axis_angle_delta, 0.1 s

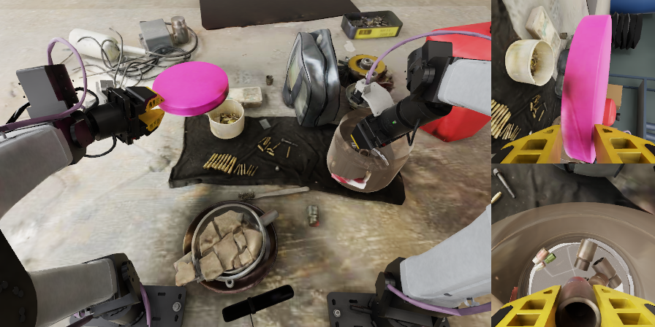R 343 -237 92, 39 25 -89, 53 -85 -1, 23. L 333 203 188, 73 -60 -31, 24 -19 95, 23. Camera -82 3 548, 60 4 -80, 4 -100 -2

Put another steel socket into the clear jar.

right position: 0.6 0.6 -1.5; rotation: 0.46 -0.75 0.48 2.0; gripper: 0.0
left position: 0.0 0.0 0.0; gripper: 0.0
